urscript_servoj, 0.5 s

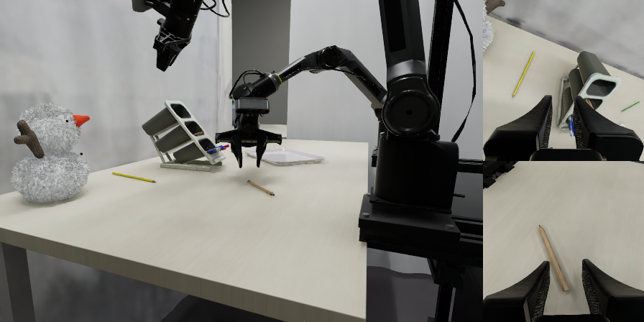R joints 34 142 -106 57 62 -112, 306 130 58, -33 70 -63, 90 44 1, 34. L joints -7 105 -94 -17 45 -16, 490 187 281, 62 -29 -73, 13 -88 46, 24. Camera 43 771 181, 40 -90 -18, -91 -40 0
servoj([0.5914, 2.4719, -1.8542, 1.0008, 1.0898, -1.9598]) # right
rq_move(167) # right
servoj([-0.1263, 1.8406, -1.6437, -0.3019, 0.7771, -0.2713]) # left
rq_move(194) # left

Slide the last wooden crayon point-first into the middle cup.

servoj([0.5930, 2.5652, -1.8393, 1.0486, 1.0362, -2.0586]) # right
rq_move(166) # right
rq_move(195) # left
